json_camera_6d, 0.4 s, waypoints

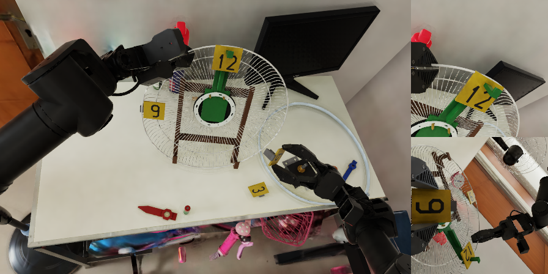R 204 55 781, -88 -46 3, 43 -83 -35, 53. L -46 -205 707, 46 -37 81, 34 91 22, 3. Camera 893, 14 -46 -87
{"right": {"position": [0.204, 0.055, 0.781], "rotation": [-0.183, 0.294, -0.938, 0.428, -0.835, -0.346], "gripper": 0.053}, "left": {"position": [-0.046, -0.205, 0.707], "rotation": [0.819, -0.176, -0.546, 0.343, 0.913, 0.220], "gripper": 0.003}}

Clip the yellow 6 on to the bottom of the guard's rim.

{"right": {"position": [0.176, 0.067, 0.776], "rotation": [-0.236, 0.451, -0.861, 0.162, -0.855, -0.492], "gripper": 0.013}, "left": {"position": [-0.046, -0.203, 0.710], "rotation": [0.822, -0.180, -0.540, 0.340, 0.916, 0.211], "gripper": 0.000}}
